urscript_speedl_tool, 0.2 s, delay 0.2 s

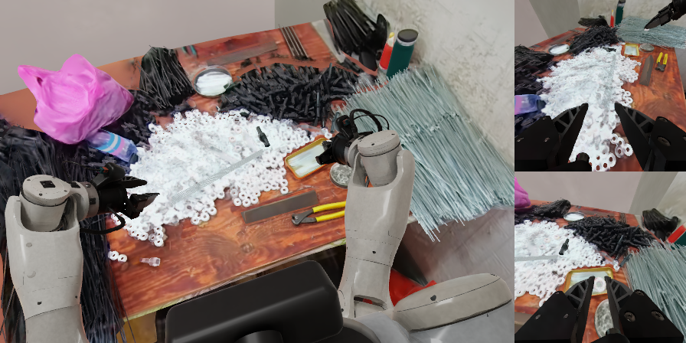R 152 763 588, -28 65 71, 90 -9 43, 19. L -296 760 462, 53 67 53, 71 0 -71, 45. Camera 882, -4 83 56, 100 4 0

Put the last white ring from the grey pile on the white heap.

speedl(in_tool([0.117, -0.209, 0.131, 0.40, -0.01, -0.25]), a=5) # right
rq_move(239) # right
speedl(in_tool([0.000, 0.000, 0.000, 0.00, 0.00, 0.00]), a=5) # left
rq_move(113) # left
